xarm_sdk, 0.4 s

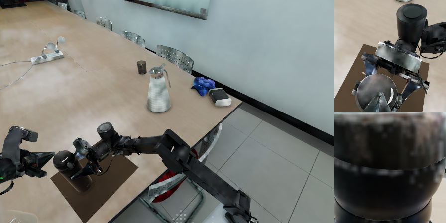R 484 112 132, -10 99 -4, 99 10 -2, 66. L 471 122 267, 40 -70 -59, -86 -51 2, 0. Camera 43 -5 696, 57 -45 -69, -62 -78 0
right.set_servo_cartesian([484.4, 111.5, 131.7, -154.5, -87.3, 70.5])
right.set_gripper_position(640)
left.set_servo_cartesian([471.0, 122.3, 267.4, 177.8, -53.6, -57.7])
left.set_gripper_position(0)

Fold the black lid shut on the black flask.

right.set_servo_cartesian([484.4, 111.5, 131.7, -156.0, -87.3, 72.0])
right.set_gripper_position(307)
left.set_servo_cartesian([472.1, 122.8, 268.4, 178.4, -53.8, -58.1])
